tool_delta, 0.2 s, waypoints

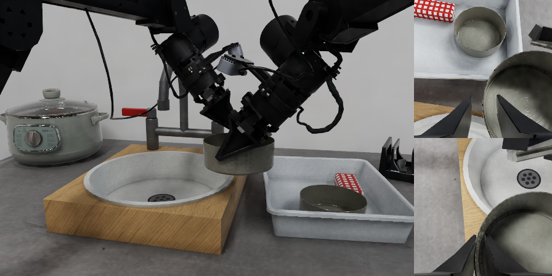R 25 157 495, -64 75 19, 35 6 94, 8. L 53 142 599, 62 78 -10, -7 -7 -99, 23. Camera 311, 0 26 97, 100 0 0

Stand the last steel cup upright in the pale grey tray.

R498508498500500500492 L497505467500499501501
